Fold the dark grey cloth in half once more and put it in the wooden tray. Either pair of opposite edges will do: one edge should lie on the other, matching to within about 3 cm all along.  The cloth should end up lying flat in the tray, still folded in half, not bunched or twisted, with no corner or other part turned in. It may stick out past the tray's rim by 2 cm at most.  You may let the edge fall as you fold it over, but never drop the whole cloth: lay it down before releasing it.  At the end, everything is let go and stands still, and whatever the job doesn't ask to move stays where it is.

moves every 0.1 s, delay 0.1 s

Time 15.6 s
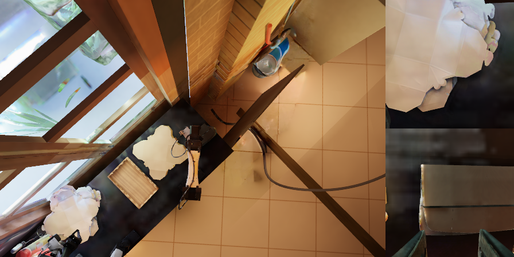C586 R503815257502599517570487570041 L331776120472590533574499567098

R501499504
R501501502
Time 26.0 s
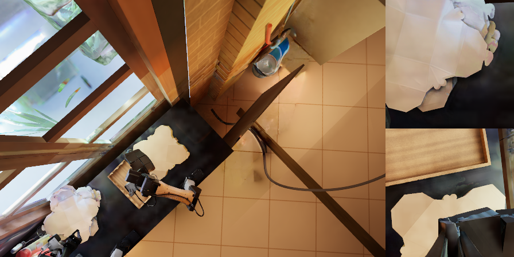C586 R426778201459591495443478579009 L331776120472590533574499567098

R493495499500498504492
R497498499
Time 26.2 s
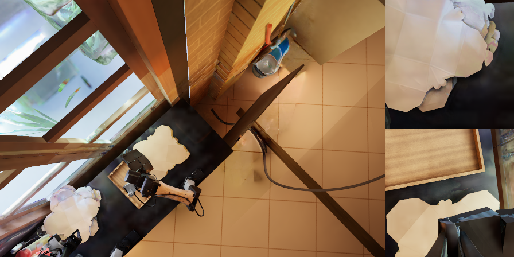C586 R424776201456589495443476578009 L331776120472590533574499567098

hold
hold
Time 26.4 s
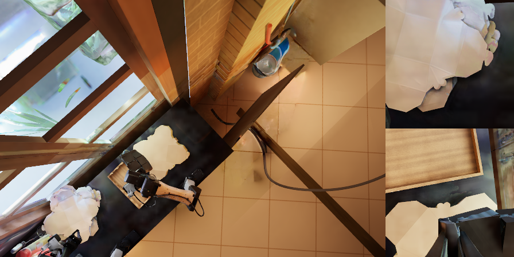C586 R423776201454589495442475578009 L331776120472590533574499567098

hold
hold
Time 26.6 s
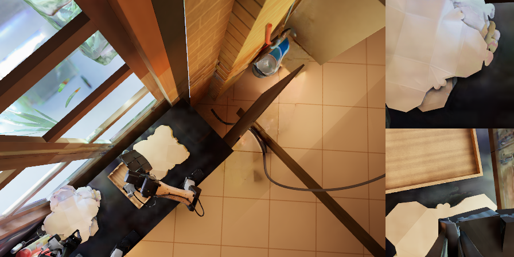C586 R423776201454589495442475578009 L331776120472590533574499567098

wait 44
R491505490501499499492
R481509479502497498492
R474513473503496498492
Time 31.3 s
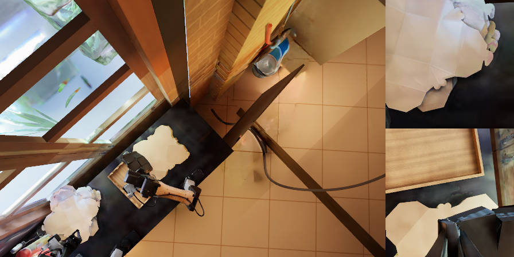C586 R423776199455589494441476577009 L331776120472590533574499567098

R469518474504498499492
R466523478505501499492
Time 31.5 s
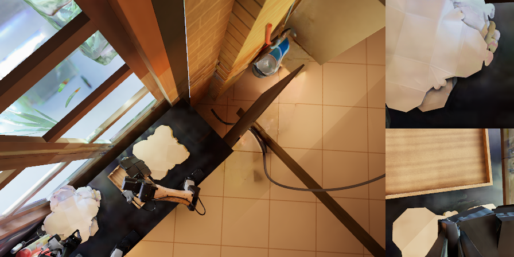C586 R421778192458590492436476573009 L331776120472590533574499567098

R467522482505502500492
R468524482505503500492
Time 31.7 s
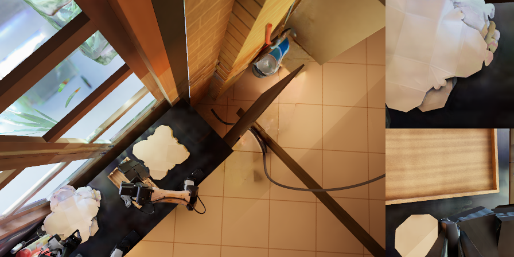C586 R418782187460591492433477571009 L331776120472590533574499567098

R471527482505504500492
R473529482504504500492
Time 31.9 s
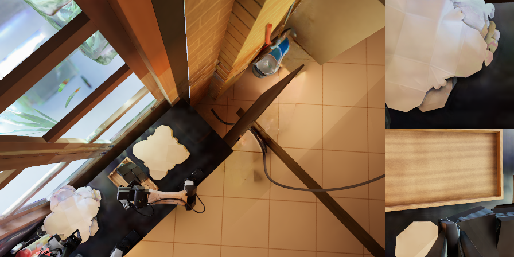C586 R415786183462592493432477569009 L331776120472590533574499567098

R476532481504504499492
R478534482504504500492
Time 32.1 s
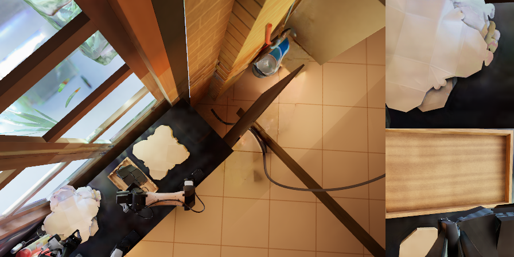C586 R414791179465593494431478568009 L331776120472590533574499567098

R479537481504504499492
R481527487503505501492
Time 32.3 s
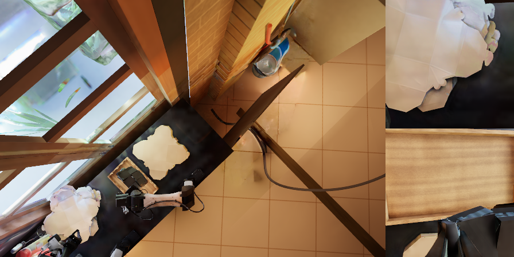C586 R413796175467594495430479568009 L331776120472590533574499567098

R480528487503505501492
R481530486503506500492
